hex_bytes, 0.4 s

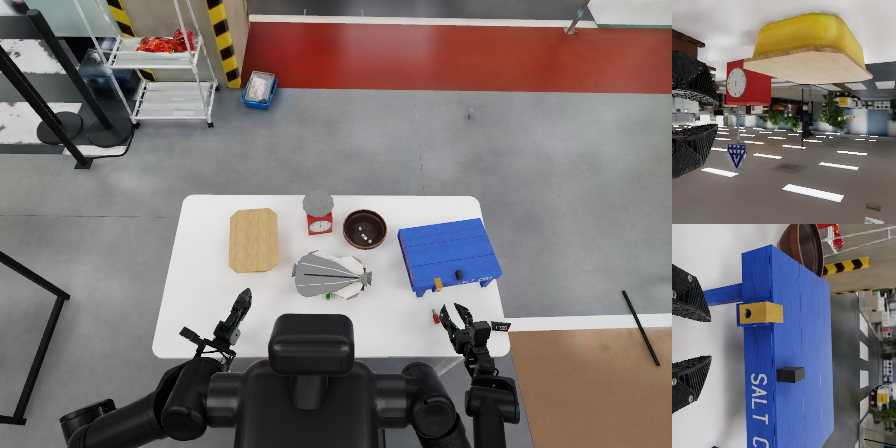R 404 1275 416, -13 43 89, 99 0 14, 33. L -249 1230 443, 38 0 93, 0 -100 0, 20. Camera 1374, 2 87 49, 100 -2 0

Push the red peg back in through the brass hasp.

6D876781B7F569E7F7A2F800800800800800800C83
